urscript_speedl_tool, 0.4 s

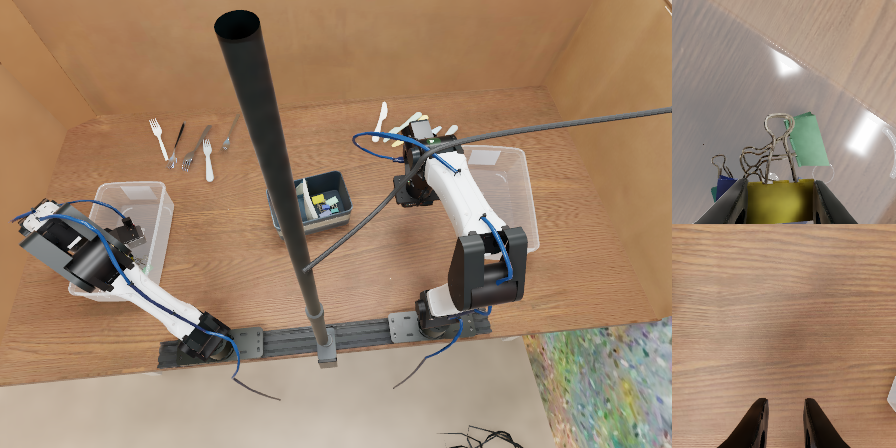R 164 801 474, -1 99 16, 100 0 10, 19. L -551 915 370, 25 97 6, 54 -9 -84, 32. Camera 965, -2 89 46, 100 2 0

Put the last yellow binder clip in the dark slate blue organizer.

speedl(in_tool([0.000, 0.000, 0.000, 0.00, 0.00, 0.00]), a=5) # right
rq_move(202) # right
speedl(in_tool([0.019, -0.003, -0.106, 0.03, -0.02, 0.01]), a=5) # left
rq_move(178) # left
